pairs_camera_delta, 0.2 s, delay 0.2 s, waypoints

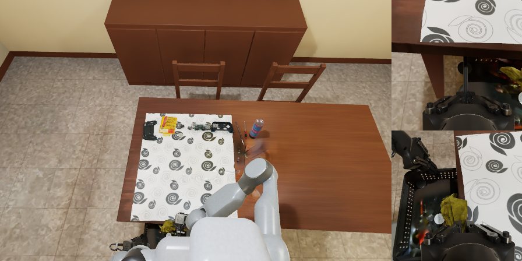R -123 511 1228, -44 38 81, 9 -88 46, 9. L -292 600 1285, 14 -4 99, 99 -2 -14, 6. Camera 1347, 0 -47 -89

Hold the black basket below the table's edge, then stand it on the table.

R: position x=+0 y=-10 z=+0 rotation rx=-0.3 ry=+0.5 rz=+0.3 grip=-9 | L: position x=+1 y=+0 z=+1 rotation rx=+0.4 ry=+0.5 rz=+0.2 grip=-6
